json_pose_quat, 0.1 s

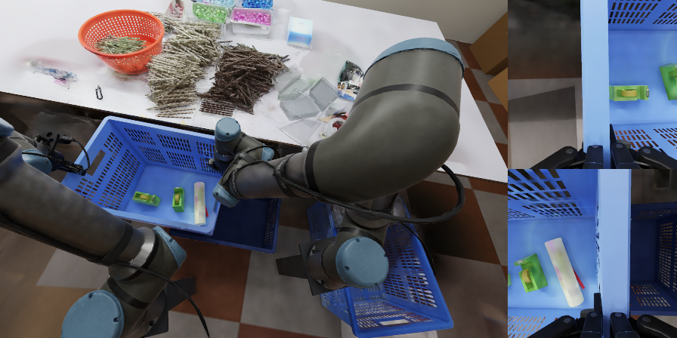R 419 5 -40, 2 7 -100, -35 -93 -7, 5. L 505 570 -41, 10 -12 -99, -36 -93 8, 6. Camera 50 13 739, 42 -16 -89, -19 -98 9
{"right": {"position": [0.419, 0.005, -0.040], "rotation": [0.035, -0.983, 0.179, -0.006], "gripper": 0.005}, "left": {"position": [0.505, 0.570, -0.041], "rotation": [0.050, 0.981, -0.179, 0.061], "gripper": 0.006}}

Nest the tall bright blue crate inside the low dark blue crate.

{"right": {"position": [0.414, -0.012, -0.041], "rotation": [0.033, -0.983, 0.179, -0.006], "gripper": 0.000}, "left": {"position": [0.500, 0.555, -0.042], "rotation": [0.050, 0.982, -0.174, 0.061], "gripper": 0.000}}
